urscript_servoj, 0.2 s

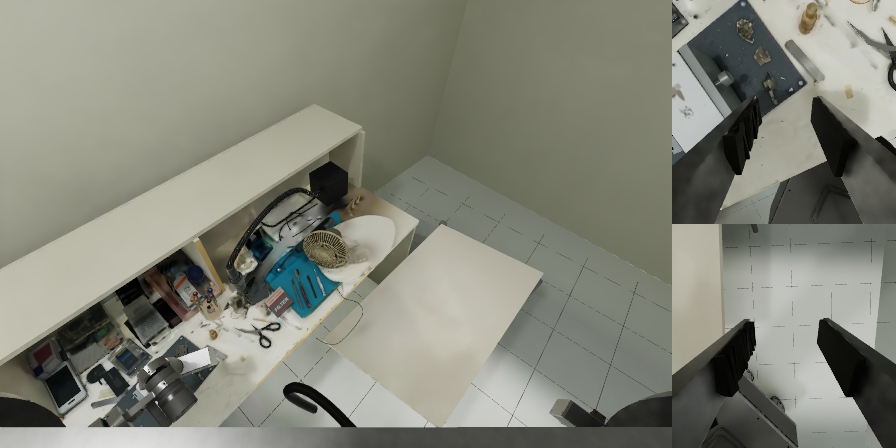R joints 53 -63 -79 -98 4 58 67, 212 -624 132, 25 -24 -94, -69 -72 0, 46. L joints 99 87 -69 -88 24 74 -65, 366 413 141, 32 12 -94, 37 -93 0, 37. Torso joints 340. Base. Camera 62 -1 1114, 66 0 -75, 0 -100 0
servoj([0.9267, -1.0939, -1.3715, -1.7166, 0.0692, 1.0141, 1.1638]) # right
rq_move(133) # right
servoj([1.7350, 1.5176, -1.2011, -1.5360, 0.4260, 1.2853, -1.1341]) # left
rq_move(157) # left
set_torso([0.340])
set_base([0.000, 0.000, 0.0000])

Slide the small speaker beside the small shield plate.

halt
